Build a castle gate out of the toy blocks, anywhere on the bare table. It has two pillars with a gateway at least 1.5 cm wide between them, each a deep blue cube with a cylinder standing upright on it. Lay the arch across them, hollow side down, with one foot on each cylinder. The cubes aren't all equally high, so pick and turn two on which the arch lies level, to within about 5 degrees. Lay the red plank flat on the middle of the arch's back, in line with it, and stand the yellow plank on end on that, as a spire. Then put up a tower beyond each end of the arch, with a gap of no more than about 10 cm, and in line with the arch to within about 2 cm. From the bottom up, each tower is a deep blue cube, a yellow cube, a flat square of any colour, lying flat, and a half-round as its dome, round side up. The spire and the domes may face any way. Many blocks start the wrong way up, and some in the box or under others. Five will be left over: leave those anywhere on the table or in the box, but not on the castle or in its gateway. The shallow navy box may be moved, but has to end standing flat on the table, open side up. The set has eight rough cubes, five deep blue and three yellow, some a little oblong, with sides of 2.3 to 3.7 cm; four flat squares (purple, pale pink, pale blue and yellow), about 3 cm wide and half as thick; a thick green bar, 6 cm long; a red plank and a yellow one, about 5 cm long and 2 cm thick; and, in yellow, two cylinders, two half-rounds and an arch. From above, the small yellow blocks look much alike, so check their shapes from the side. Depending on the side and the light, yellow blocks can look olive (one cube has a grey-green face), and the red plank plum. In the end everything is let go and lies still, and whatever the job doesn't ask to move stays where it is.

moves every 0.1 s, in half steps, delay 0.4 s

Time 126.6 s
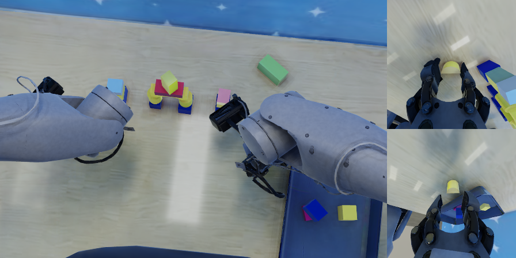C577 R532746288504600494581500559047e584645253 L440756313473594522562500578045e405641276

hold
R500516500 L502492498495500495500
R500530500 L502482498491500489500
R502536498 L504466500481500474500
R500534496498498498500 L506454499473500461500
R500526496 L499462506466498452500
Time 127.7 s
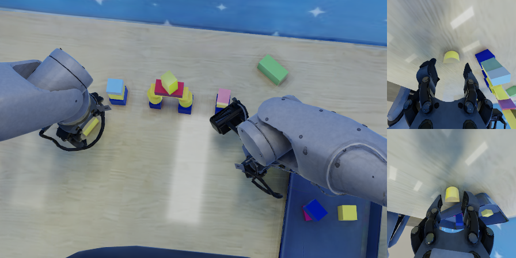C577 R532754289505600493581500559047e582649253 L443749310503600498563499578060e394635273

R496488502506502501482 L490504503491500493500e521502510
R493474509512504503484 L498504502e517492510
R487446524527510505484
R482426536541516509484
R475428541552520514490e554498463
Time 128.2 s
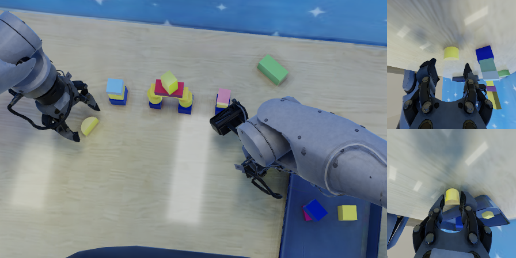C577 R532755289504600494581500559036e582649253 L442747311533591475562500579060e396636273

R473440545558522515490e544524461
R470456540558524515490 Le511488507
R468466538558524515490 Le513486509
R468474536558524515490 L496500500
R468480534558524515490
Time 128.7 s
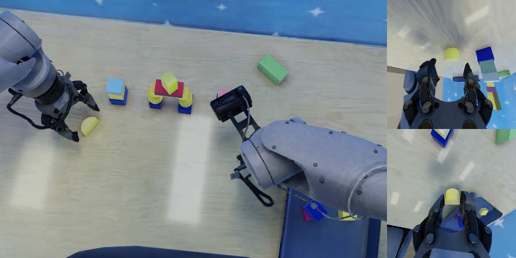C577 R528741298499596529589487545036e590648248 L442747311532591474562500578060e398635274

R477482541565534521490e436726332
R485484544571542522490e399708325
R489496540573544522490e370672336
R486510532567540522490e347628361 Le513486507
R478532515547530521490 Le515486506
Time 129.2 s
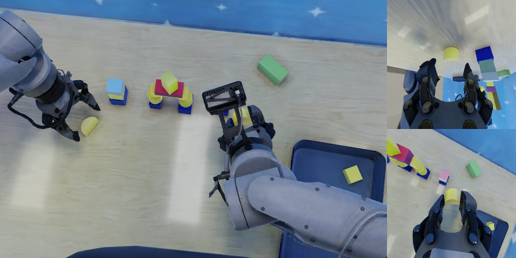C577 R519730310496569572595481523036e589669235 L442747311532591474562500578060e399634275

R476520521538522516490 L496500500
R482514518525516509490
R487512512515510506490e412512472
R491506505507504505490e445506476
R500510498498504504490
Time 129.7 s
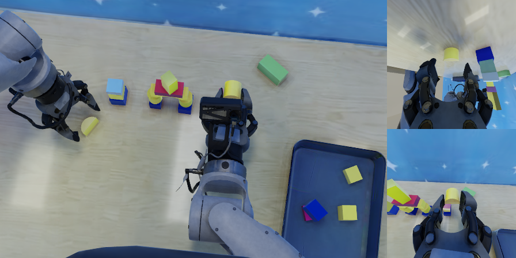C577 R515726322513517598599494488036e563700207 L442747311532591474562500578060e401633276

hold
hold
hold
hold
R498506496
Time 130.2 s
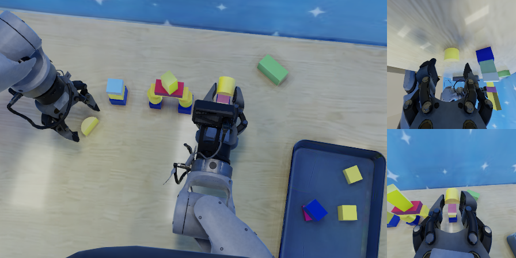C577 R512728324518508598598500482036e548703202 L442747311532591474562500578060e401633276

R497512492498500502490
R497524494
R498528496e468502482
R498532498e462500482
R500538496
R500530498
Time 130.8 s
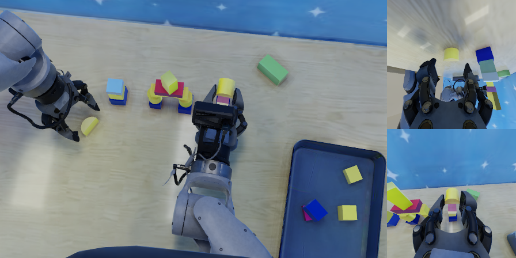C577 R512730323518509598598500482036e547703202 L442747311532591474562500578060e401632276

R500524498
R500514500
R500510500e483498494
R498502500500500500517e481498492
R500504498500500500517
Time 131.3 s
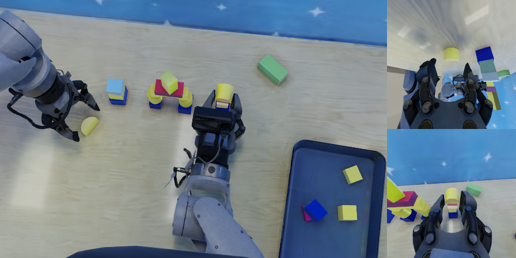C577 R512737323518509598598500482036e542703200 L442747311532591474562500578060e401632276

R498504498500500500514
hold
hold
hold
hold
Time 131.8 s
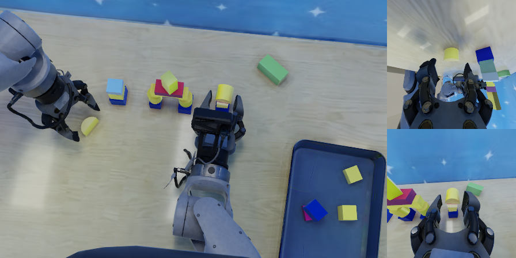C577 R512738323518509598598500482050e539703199 L442747311532591474562500578060e401633276

R499492494 L504514498
R499484488 L507526495500498500500
R495464474 L509534491
R494452462 L507532493
R497444458e507502443 L505526495
R505446461e503498441 L504522496
R540470481 L502514498500500500492
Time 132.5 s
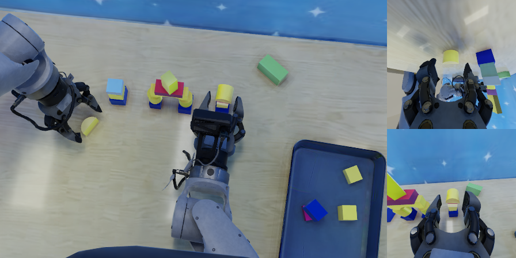C577 R512736321519509598598500481052e540703197 L443750311533591474562500579060e402634276

R565486502 L502510498500500500492
R604504524 L500504500500500500469
R621512538e547500503 L502502498500500500474
R622512542e541500509 L502484502506502501484
R609510537 L504466504513506505484
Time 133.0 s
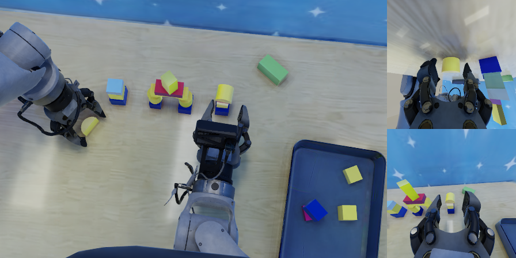C577 R515725315518509598598500482052e543703187 L444755310533591474562500579056e404638277

R574508526 L510432513525514509484e469418494
R550504516 L516408518538520514490
R521502508 L521406522549526520490
R511500505 L523418521555530524490
L524438517557534523490
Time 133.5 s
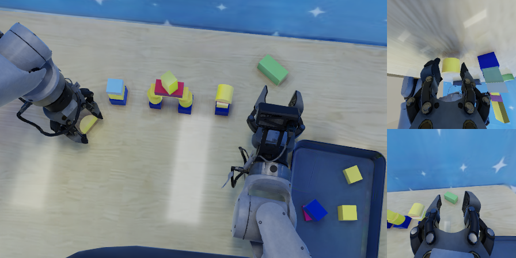C577 R540728323518509598598501482052e553703188 L444751311529594480564497577044e402633276

L522454518557534523490e489476489
L520466516557534525490e498496498
L526470517557532523490
L528478515555532524490
L524486513555534526490
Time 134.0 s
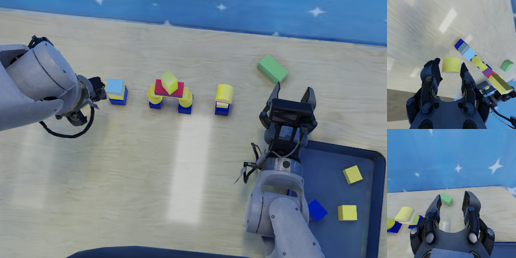C577 R544728324519509598598500481052e555703189 L448732319509597522583480552044e397614273

L522498512556534528490
L522512512556532528490e541568523
L519524508547528523490e536580518
L515530506541524519490
L509522505528516515490
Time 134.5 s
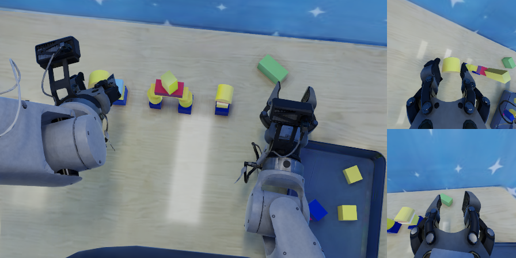C577 R544728324518509598598500482052e556703189 L453724327502572569597483515044e401617275

L506518501515510510490
L502506502509504505490
Le494512497
Le492506497
hold
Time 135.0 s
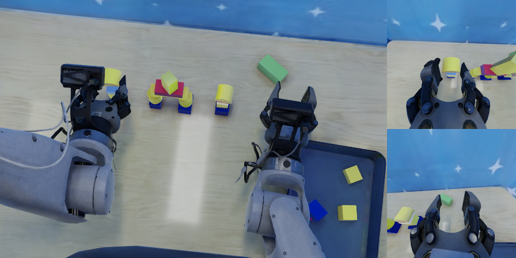C577 R544728324518509598598500482052e556703190 L457728330508544590600499491044e410631279

hold
hold
L502508500
L500514500
L502522500
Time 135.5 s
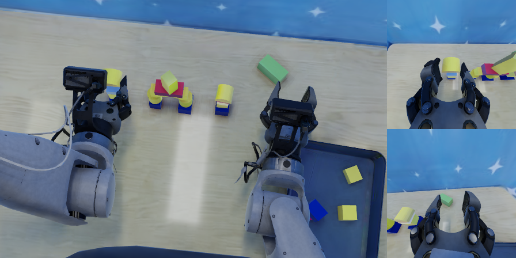C577 R544728324518509598598500482052e556703190 L457728330508541591600501490044e411634279

L502526500
L502530498e495532495
L502532498e493534493
L498528498
L500522498
L502514500
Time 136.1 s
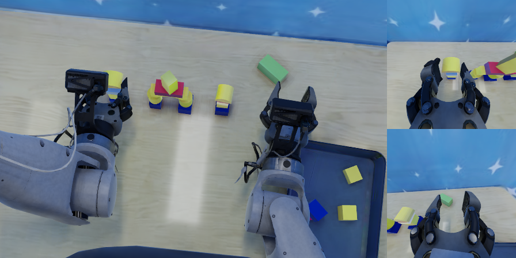C577 R544728324518509598598500482052e556703190 L457733330509541591600501490044e412637279

L502510500
L502504500500500498517
L504502498500500498517
L502500498500500500514e489506495
Le489506495
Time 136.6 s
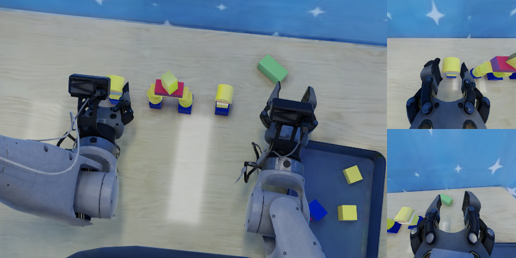C577 R544728324518509598598500482052e556703190 L457738330508541591600501491044e412643278

hold
hold
hold
L499492494
L499482490
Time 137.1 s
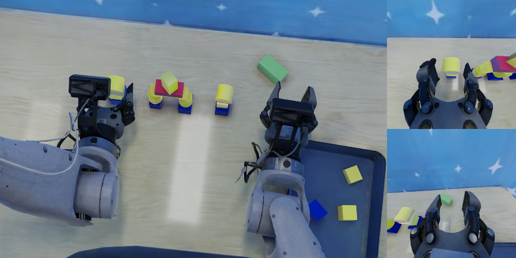C577 R544728324518509598598500482052e556703190 L457738330508541591600500491060e410643277

L485448474500500500507
L469420457500500500507
L450406450500500500523e406440471
L437404447500500500519e394438456
L449430462502498498512
L469458477
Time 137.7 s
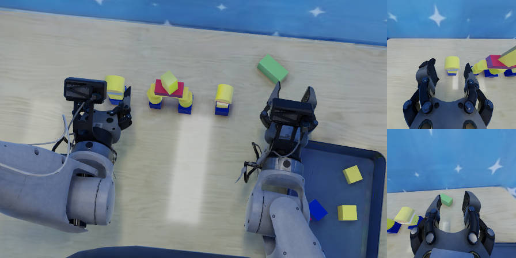C577 R544728324518509598598500482052e556703190 L455732326508542591600501490064e406640277

L487484491
L496492498
L498496502
hold
hold
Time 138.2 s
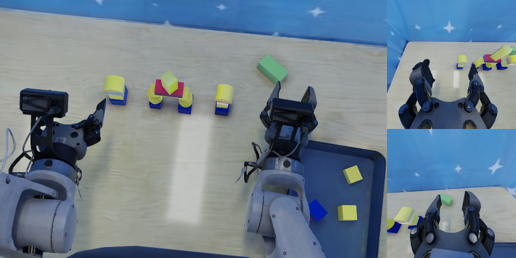C577 R544728324518509598598500482052e556703190 L444716316508542591600500491085e389628270

hold
hold
hold
hold
hold
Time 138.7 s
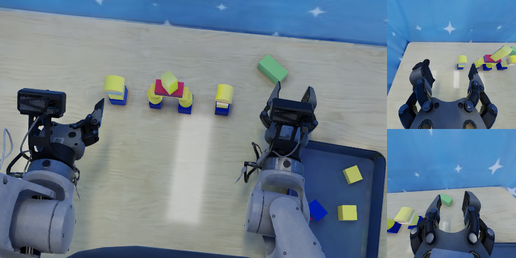C577 R544728324518509598598500482052e556703190 L444715316508541591600501491085e389628270

hold
hold
hold
hold
hold
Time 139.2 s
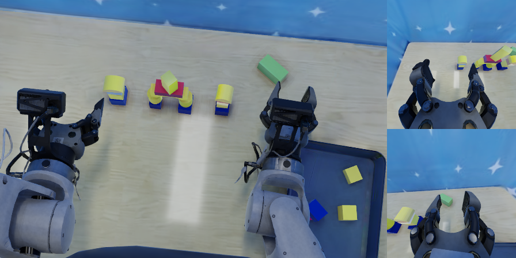C577 R544728324518509598598500482052e556703190 L444715316508541591600501491085e389628270

hold
hold
hold
hold
hold
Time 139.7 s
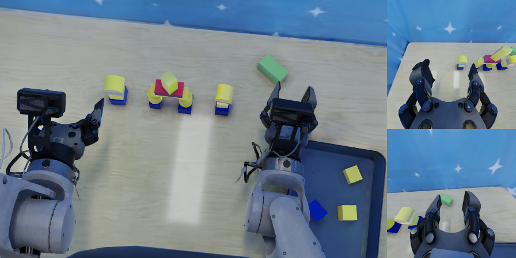C577 R544728324518509598598500482052e556703190 L444715316508541591600501491085e389628270

done
